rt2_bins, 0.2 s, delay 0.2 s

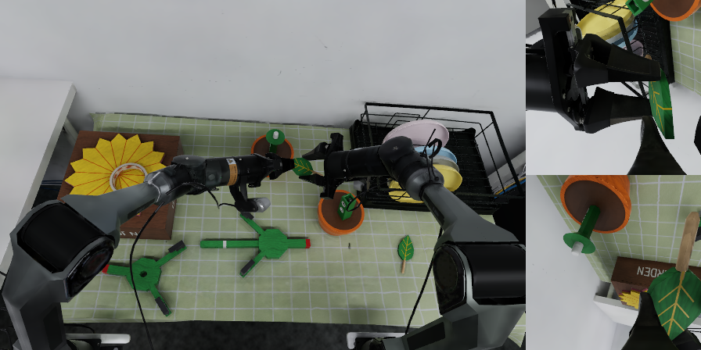R 383 -159 231, 33 59 -73, -94 21 -26, 41. L 377 -103 248, 35 -86 -38, 34 50 -80, 32. Camera 5 -2 893, 47 -7 -88, -1 -100 8

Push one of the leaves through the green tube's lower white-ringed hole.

0 128 128 128 128 128 128 183 129 127 127 128 128 128 174
